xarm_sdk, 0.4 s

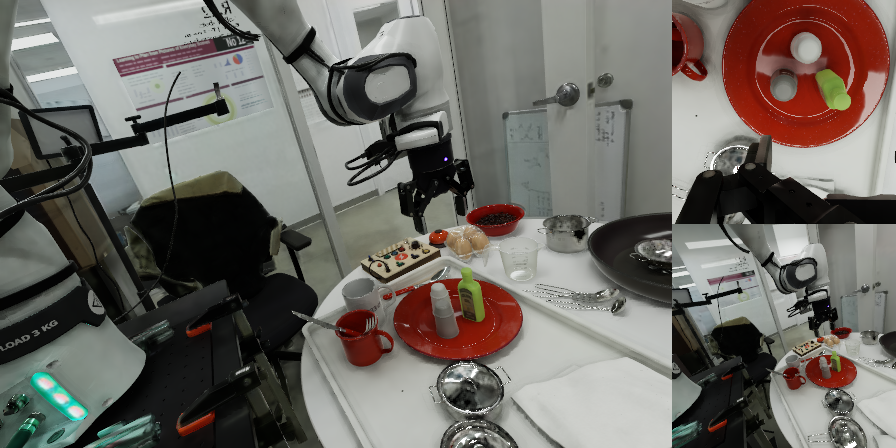R 602 -7 241, 1 1 -100, 100 -3 0, 88. Camera 246 -479 507, 29 89 -34, 88 -39 -28
arm.set_servo_cartesian([602.2, -7.0, 240.5, 179.7, -0.5, 88.5])
arm.set_gripper_position(843)

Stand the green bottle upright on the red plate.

arm.set_servo_cartesian([605.0, -6.2, 243.3, 179.9, -0.4, 88.5])
arm.set_gripper_position(850)
